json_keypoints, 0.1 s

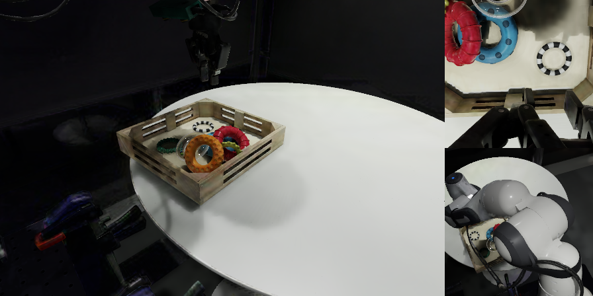R 569 188 153, 2 -3 -100, -2 100 -3, 36. Camera 166 -326 359, 56 64 -53, 75 -66 1
{"arm": {"points": [566.3, 191.3, 273.3, 569.0, 159.4, 154.3, 568.2, 215.9, 152.6]}}

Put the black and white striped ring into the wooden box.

{"arm": {"points": [567.8, 189.4, 270.8, 569.1, 161.5, 150.8, 567.3, 217.3, 150.8]}}
